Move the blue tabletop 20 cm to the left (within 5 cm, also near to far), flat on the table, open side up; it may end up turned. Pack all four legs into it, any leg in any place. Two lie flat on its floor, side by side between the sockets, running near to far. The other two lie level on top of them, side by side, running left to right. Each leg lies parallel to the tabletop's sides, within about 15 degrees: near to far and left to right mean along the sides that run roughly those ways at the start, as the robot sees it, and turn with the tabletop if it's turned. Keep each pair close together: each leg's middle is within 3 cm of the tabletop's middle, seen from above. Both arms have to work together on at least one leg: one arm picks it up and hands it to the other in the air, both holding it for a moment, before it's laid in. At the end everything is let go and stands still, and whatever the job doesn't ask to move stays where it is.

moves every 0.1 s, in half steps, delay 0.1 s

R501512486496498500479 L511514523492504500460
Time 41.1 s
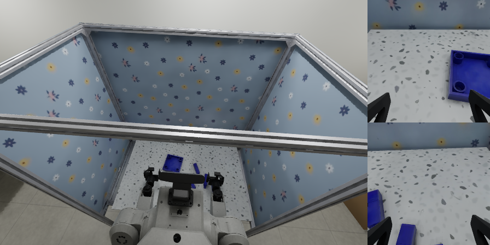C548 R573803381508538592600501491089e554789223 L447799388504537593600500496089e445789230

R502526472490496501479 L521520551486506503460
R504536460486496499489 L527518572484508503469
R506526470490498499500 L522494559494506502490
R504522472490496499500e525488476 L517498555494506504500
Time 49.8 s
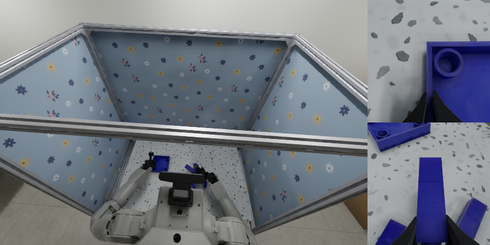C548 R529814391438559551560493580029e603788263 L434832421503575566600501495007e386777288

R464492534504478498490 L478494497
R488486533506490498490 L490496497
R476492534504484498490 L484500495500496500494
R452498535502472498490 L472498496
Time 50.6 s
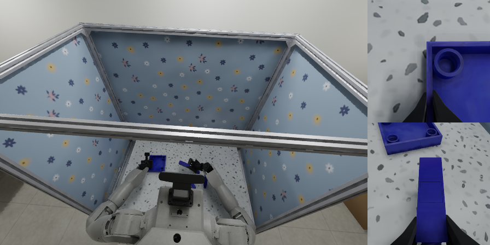C548 R517812402427560534536490593029e602787286 L426831421499575566600501500007e382775286

R456492541504478498490 L476498498
R459476551508480500490 L472500496500494500494
R455482543506474500490 L474500496
R458494539504476498490 L472500496500496500494
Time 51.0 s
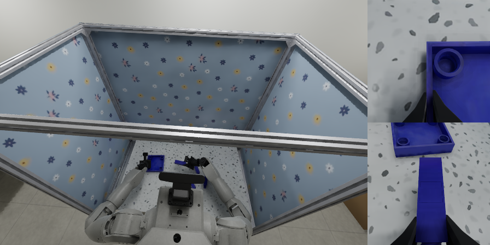C548 R507813408423561519515488598029e598785300 L421831420498575567600500503007e381774285

R472488530504488500490 L480500497
R477490521502490500490 L486500499502496500494
R477496517502488500490 L488502499
R479500517502488498490 L486502499
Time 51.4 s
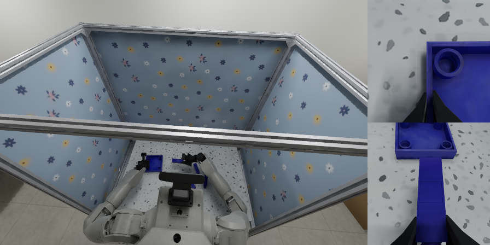C548 R502812412422561512506487599029e595783309 L418831420496574567600501505007e380773284

R479492517502490500490 L486502499500496500494
R483492515502492500490 L488498501
R483492513502494500490 L490498501
R485498511502494500490 L490500499
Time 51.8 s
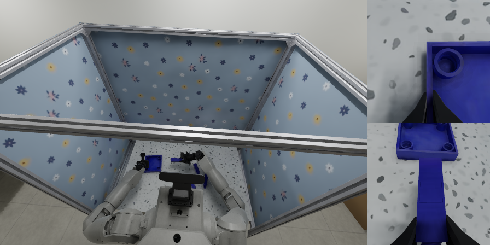C548 R499811415421561509500486599029e592781314 L416832420495574567600501506007e379773284

R485498511502492500490 L492500499
R487498511500494500490 L490500499
R493494508 L492500500
R494494504 L494500500
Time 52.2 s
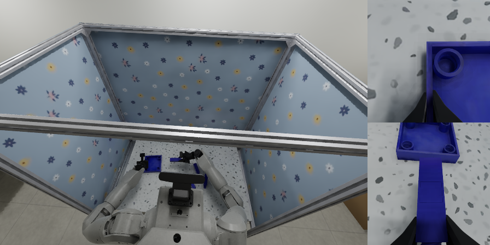C548 R497811416421561506496486599029e590781316 L416832419495574567600501506007e379773283

hold
L496498500
L496498500
hold
hold
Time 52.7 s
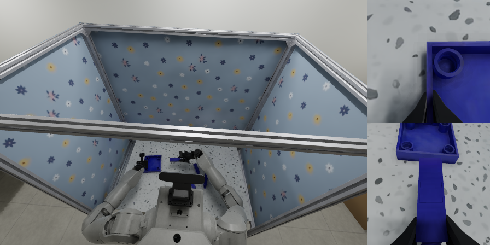C548 R497811416421561505496486599029e590781317 L415832420495574567600501506007e379772283

hold
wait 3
L502498500500498500539
L500498500500498500539
L502498500500500498530
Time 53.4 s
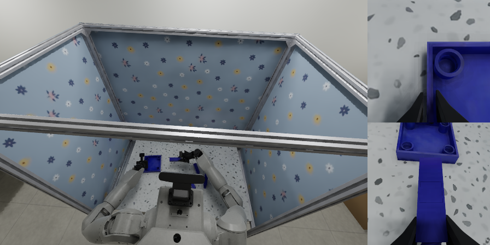C548 R496811416421561505496486599029e590781317 L415832420495574567600501507024e379772283

L500500500500500500510
L500474500
L500448500
L502430500
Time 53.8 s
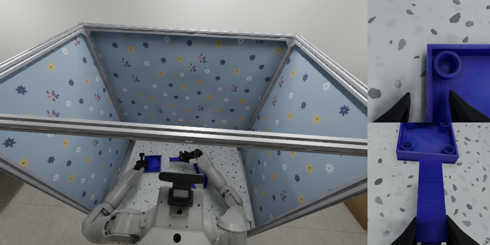C548 R496811416421561505496486599029e590781317 L415829420495574567600500507044e378772283

L496428500
L498462498
L502490496
L498504496
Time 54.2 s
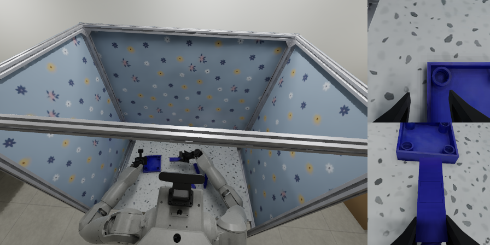C548 R496811416421561505496486599029e590781317 L414816421495573568600500508044e376770284

L500506496
L500506496
L500506496
L500506496
L500504498
hold
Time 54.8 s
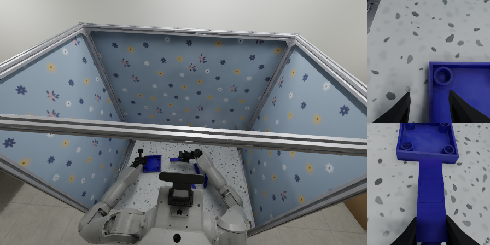C548 R496811416421561505496486599029e590781317 L414817421494573568600501508044e376769284

hold
hold
L502498502500502498500e500500502
L511494509502506498500e500500504
L521488517506510498500e502502508
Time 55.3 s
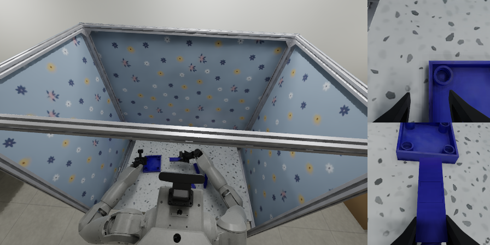C548 R496811416421561505496486599029e590781317 L414817420495574568600500507044e376770284

L534480528512514497500e507504512
L548472535514520495500e509506517
L559462540518526495500e509506521
L565456542520530497500e512506525
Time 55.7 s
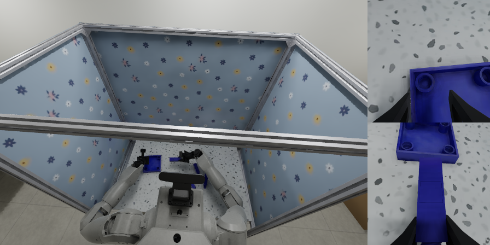C548 R496811416421561505496486599029e590781317 L422815424506569572600497494044e377770285

L575456539520532497500e514506527
L582456535518536497500e514508531
L588452531518542499500e516506533
L590452524518544501500e516506535
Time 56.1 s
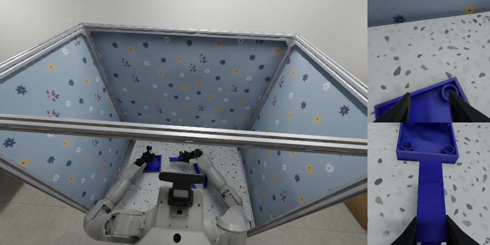C548 R496811416421561505496486599029e590781317 L438808430527560575595497469044e379772290

L591456516516546501500e516506537
L593460506514548503500e518506537
L590464498512548507500e518504539
L586470491511548509500e518502539
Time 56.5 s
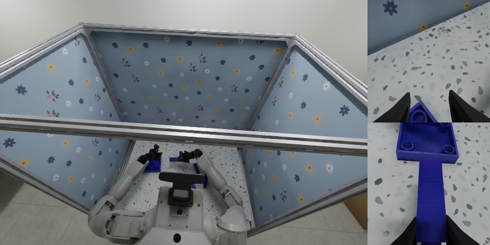C548 R496811416421561505496486599029e590781317 L457802431551554567579503438044e383773296

L577476485509550511500e518502539
L565484480507548514500e518500539
L555490477505544516500e516500537
L548494473501542516500e516498537
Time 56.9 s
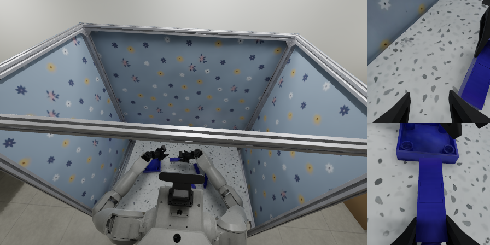C548 R496811416421561505496486599029e590781317 L473800426567557548551511415044e386774303

L538498474499540518500e516498535
L527498476499536518500e516498533
L519500479499532518500e514496529
L513502479499528516500e512496527
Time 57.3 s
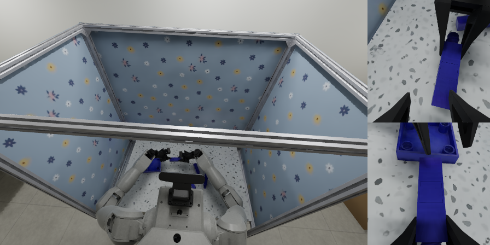C548 R496811416421561505496486599029e590781317 L480801418570567527524514404044e389773309

L507502484497522516500e509496523
L503500488499518512500e509496519
L502496494499512510500e507496516
L498496498500508506500e505498510
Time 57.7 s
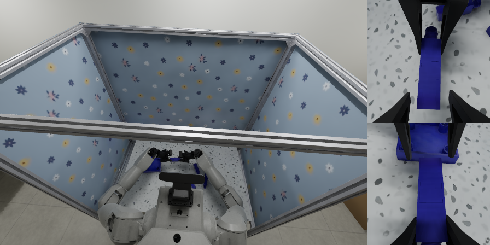C548 R496811416421561505496486599029e590781317 L481803414566574515508513401044e391773313

L500496502e502498506
L498496504
L498496504
L498496502
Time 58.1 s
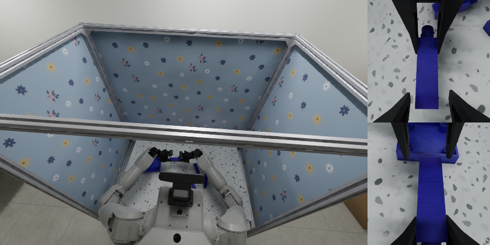C548 R496811416421561505496486599029e590781317 L481803414565575513505513401044e391773314

L498496502
L498496502
hold
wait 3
L516510505500500500524
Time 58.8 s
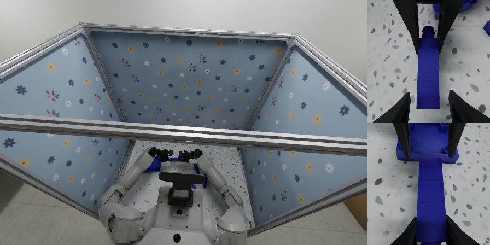C548 R496811416421561505496486599030e590781317 L481802414565575513505513401044e392773314

L528518506500500500524
L536518506500500498513
L524510502
L514510505
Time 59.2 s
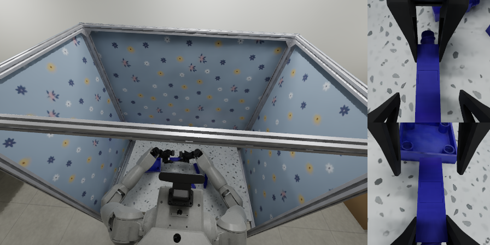C548 R496811416421561505496486599030e590781317 L486805415565575513504513401067e394774315

L510512505
L510514505
L514512501
L514512503
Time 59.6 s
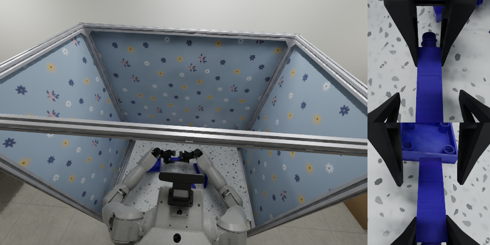C548 R496811416421561505496486599030e590781317 L488808415565575513505513401067e396776316

L512512503
L512512503
L508508501
L504504502
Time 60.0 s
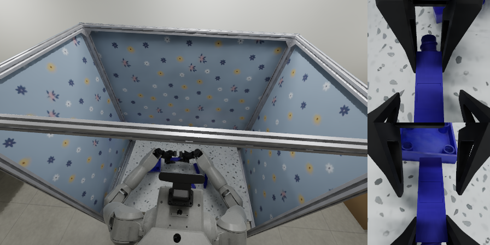C548 R496811416421561505496486599030e590781317 L490809416565575513505513401067e398776316

hold
hold
hold
hold
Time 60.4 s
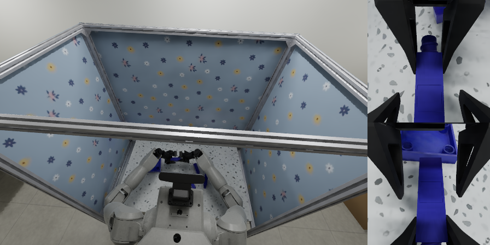C548 R496811416421561505496486599030e590781317 L490810416565575513505513401067e398776316

L500500500500500500460
L500500500500500500460
L500500500500500500462
L500500500500500500482
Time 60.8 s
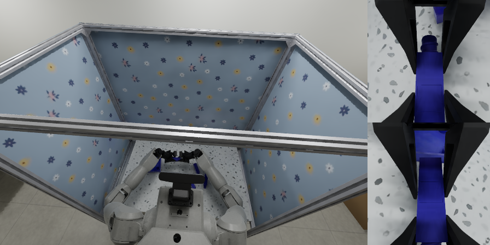C548 R496811416421561505496486599030e590781317 L490810416565575513505513401030e398776316

L500500500500500500486
L500500500500500500486
L500500500500500500486
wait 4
R500500500500500500531
R500500500500500500531
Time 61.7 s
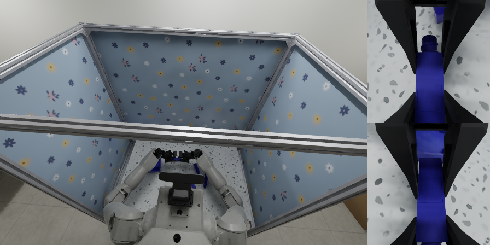C548 R496811416421561505496486599033e590781317 L490810416565575513505513401030e398776316

R500498500500500500524 L500498500
R500498500500500500505
R522484499 L472498496500496500490
R544468497 L441500490500492500490
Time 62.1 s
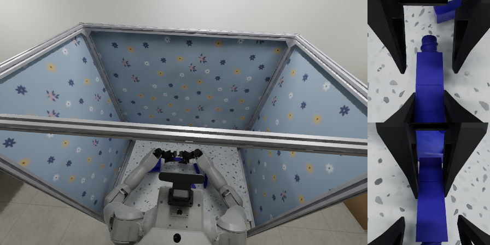C548 R497811416421561505496486599059e591780317 L490810416565575513505514401030e397776315

R558460496 L421504483500492500490
R546478499 L437514484498494502490
R547490489500508500500 L459514489496486500490
R555492479498514502500 L470504494498476498490
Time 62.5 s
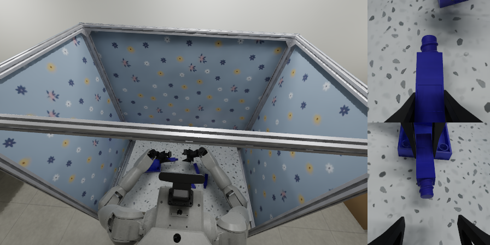C548 R507803417421561507498485599059e598779314 L477810415563575519513514402030e391775309

R558494470498514502500 L473506488496476496490
R572508473498520502500 L467514488496474498490
R572512471498526504500 L465514490496470498490
R556518464496520504500 L473508490496476498490
